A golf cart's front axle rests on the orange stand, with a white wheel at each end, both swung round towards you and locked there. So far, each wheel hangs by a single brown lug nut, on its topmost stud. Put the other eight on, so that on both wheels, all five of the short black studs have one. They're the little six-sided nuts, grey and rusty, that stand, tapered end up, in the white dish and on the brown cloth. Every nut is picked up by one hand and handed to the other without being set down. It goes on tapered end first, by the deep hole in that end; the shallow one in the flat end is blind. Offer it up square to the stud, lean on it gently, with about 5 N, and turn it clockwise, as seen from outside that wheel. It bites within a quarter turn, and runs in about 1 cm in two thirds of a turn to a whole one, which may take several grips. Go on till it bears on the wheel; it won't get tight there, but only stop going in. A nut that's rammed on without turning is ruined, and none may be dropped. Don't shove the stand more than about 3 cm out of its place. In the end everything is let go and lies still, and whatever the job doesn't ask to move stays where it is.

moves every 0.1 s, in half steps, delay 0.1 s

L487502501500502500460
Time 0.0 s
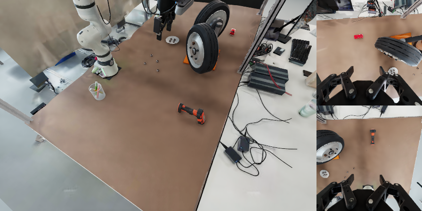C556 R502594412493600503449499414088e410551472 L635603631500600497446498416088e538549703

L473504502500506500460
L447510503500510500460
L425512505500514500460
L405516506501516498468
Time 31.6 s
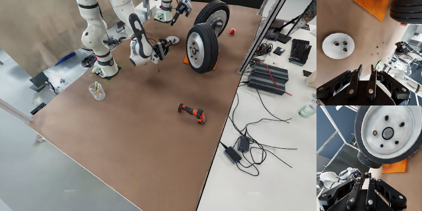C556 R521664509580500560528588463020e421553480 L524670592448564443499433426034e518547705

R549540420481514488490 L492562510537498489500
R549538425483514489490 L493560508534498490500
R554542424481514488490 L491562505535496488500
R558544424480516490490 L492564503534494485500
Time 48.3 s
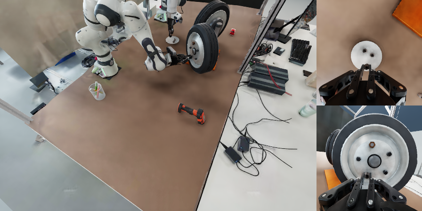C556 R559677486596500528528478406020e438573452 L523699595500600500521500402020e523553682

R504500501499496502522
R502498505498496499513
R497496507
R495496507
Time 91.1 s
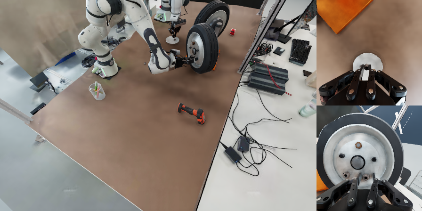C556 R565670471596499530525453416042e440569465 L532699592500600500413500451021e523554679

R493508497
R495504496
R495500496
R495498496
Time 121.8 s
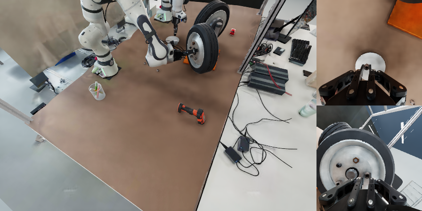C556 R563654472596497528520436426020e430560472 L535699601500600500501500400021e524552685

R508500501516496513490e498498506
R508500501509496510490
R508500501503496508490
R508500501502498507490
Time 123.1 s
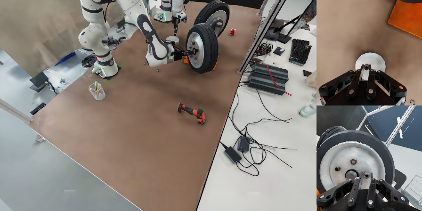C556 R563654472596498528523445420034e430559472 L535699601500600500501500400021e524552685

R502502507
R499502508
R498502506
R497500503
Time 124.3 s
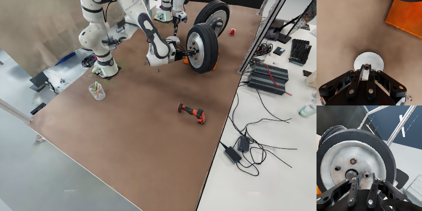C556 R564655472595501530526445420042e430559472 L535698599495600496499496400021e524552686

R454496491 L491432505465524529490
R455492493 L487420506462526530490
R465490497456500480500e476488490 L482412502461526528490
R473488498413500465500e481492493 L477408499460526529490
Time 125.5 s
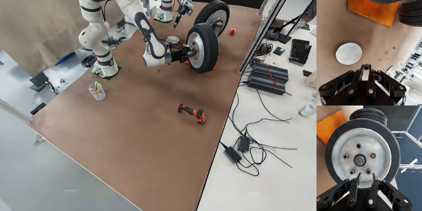C556 R558655470595503530499401511042e427558473 L530674590455578455486445418021e523547701

R488492504397500461500 L473438487465506518490
R488492504386500457500 L469432481458506518490
R488492502407500463500 L472444489466504515490
R488492502397500461500 L471440486462504515490
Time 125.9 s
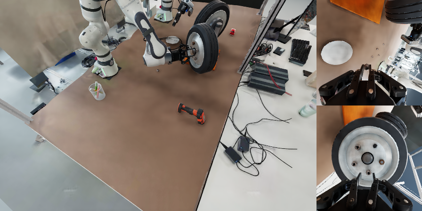C556 R558655470595503531483422561042e427558474 L528667585449565444489430429021e523547702

R488492502386500457500 L465436480457502515490
R488492502409502464500 L470446488465502512490
R490492503398500460500 L470444484461500511490
R490492503382502455500 L466442476457498511490
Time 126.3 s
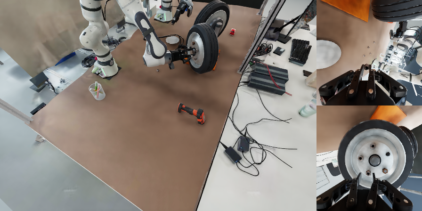C556 R558655470595503531472466590042e427558475 L525661580446552433493419442021e523547703

R489492500369502450500 L460436465448496512490
R489494500398502460500 L468452479462496509490
R477494497428496469500 L468464477461496506490
R465494497453492477500 L466468472457494505490
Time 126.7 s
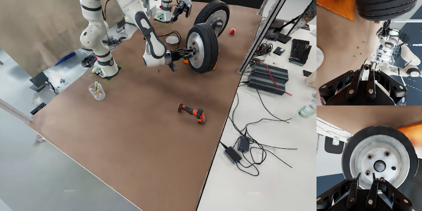C556 R558655471595503532469525592042e428557475 L522653575447534423498408461021e524547702

R440492504461484478500 L465474469449492504490
R420490511461478478500 L466482472446492500490
R408488532464476477500 L471492480453492499490
R404484548466478476500 L480496486461492500490
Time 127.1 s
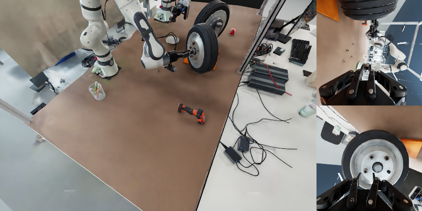C556 R552656471592503539464547580042e426557475 L518649570450514414500401484021e525548698

R413482552472482478500 L484494492470494501490
R417480562476482480500 L486492497480498501490
R421478570477482478500 L488490502487500501490
R422478577477482478500 L490488504493500502490
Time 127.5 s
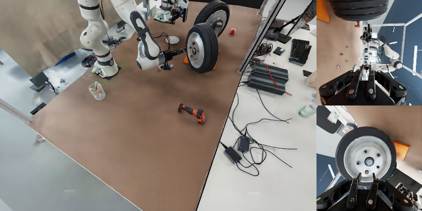C556 R541655479587503549460562568042e422554475 L517650567453503412500400497021e527550691

R440480560484488481500 L491486505493500502490
R443480568484488481500 L491486505
R443480579482486480500 L491488505
R441480590481482477500 L491492505
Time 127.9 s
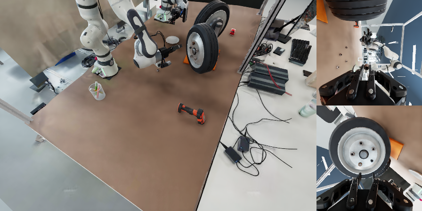C556 R534654487583503555459571558042e417552477 L517650567453501412499400499021e527550691

R452480573486486481500 L493496506
R453480576487486480500 L495498507
R453478580485486479500 L496498505
R449480592482482476500 L499496502
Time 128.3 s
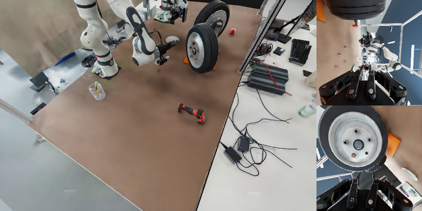C556 R528654498579503561460578548042e414551479 L516649568453500412500400500021e527550691

R458480574487486480500 L499496502
R459480576487486480500 L502496501
R460480579485486477500 L502496501
R457480593482484476500 L502496501
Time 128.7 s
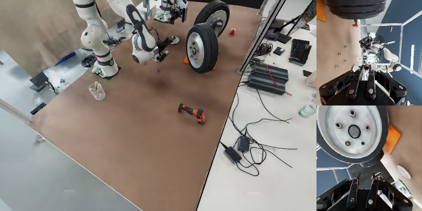C556 R523653509574503567463585537042e412550481 L516649568453500412500400500021e527550691

R464482574487486480500 L502496501
R467482577487486478500
R469484578485486477500
R467484590484486474500
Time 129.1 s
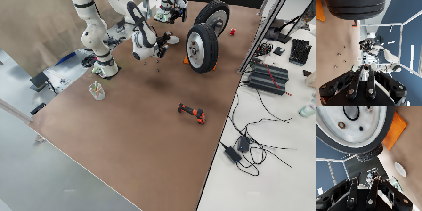C556 R519652520568502573468591527042e410549483 L516649568453499412500400501021e526550691

R473486573488488480500
R477486575487490478500
R481486576488490476500
R482486588485488473500
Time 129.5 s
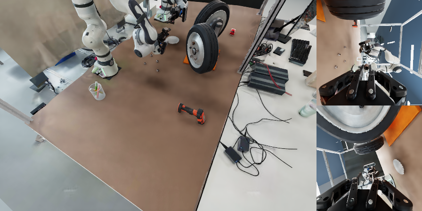C556 R516651532561502579474595518042e409549485 L516649568453499412500400501021e526550691

R489488571489492478500
R497488574489492478500
R503488579488492476500
R508488587485490473500
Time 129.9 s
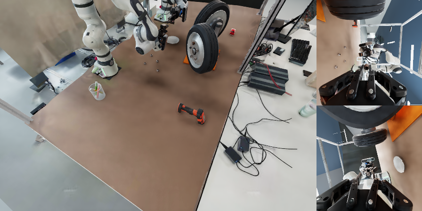C556 R512650544555501583483598510042e410549487 L516649568453499412500400501021e526550691

R514492589487488473500
R518496580488490476500
R523502567491492479500
R525506551493496484500
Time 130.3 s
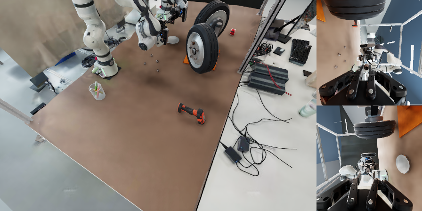C556 R512648556548501588494600502042e410549489 L516649568453499412500400501021e526550691

R526508543498500488500
R525508536498502493500
R524506533500504494500
R522506530501504496500
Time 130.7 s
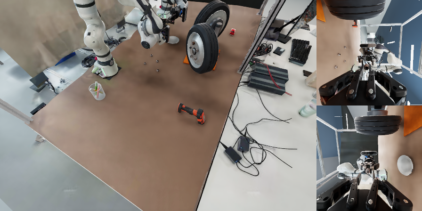C556 R513648561546501589498600499042e413550490 L516649568453499412500400501021e526550691

R521504528501506496500
R519504523501506496500
R519504523501506496500
R521504523501504496500
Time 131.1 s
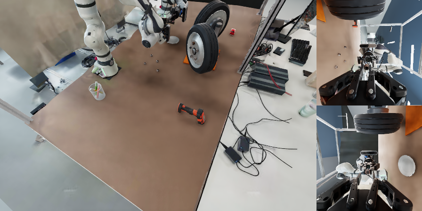C556 R514648564546501589499600499042e414551491 L516649568453499412500400501021e526550691

R520504519
R520506514503504497500
R517506511503506497500
R516506508503506499500
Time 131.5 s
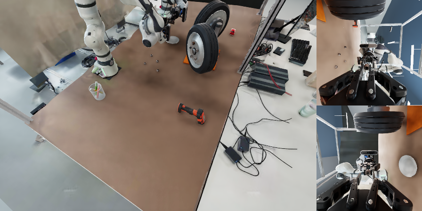C556 R515648565545501589499600499042e415551491 L516649568453500412500400500021e526550691

R513504510503506497500
R513502510501506496500
R510504508
R507504505
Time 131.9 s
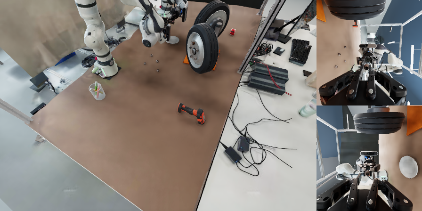C556 R516648566547500588500600500042e416551492 L516649568453499412500400500021e526550691

R506502500
R504500495
R502498494
R502498494
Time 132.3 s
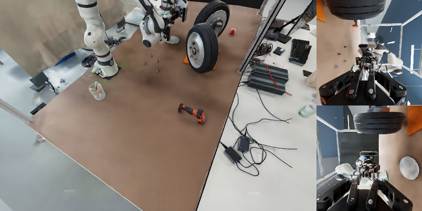C556 R517649567548500588500600500042e417552492 L516649568453500412500400500021e526550691

R500498496
hold
hold
hold
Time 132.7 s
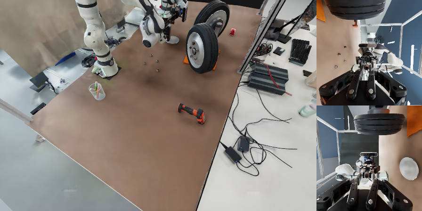C556 R517649566548500588500600500042e417552492 L516649568453500412500400500021e526550691

hold
R497498501500498500481
R498498499500498500481
R500498504500498500485
R503498510500498500495
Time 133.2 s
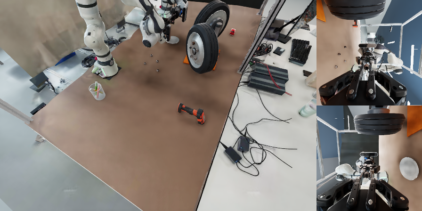C556 R517649567548500588500600500025e417552492 L516649568453500412500400500021e526550691

R503498510
R503500508
R502500505
R502500505
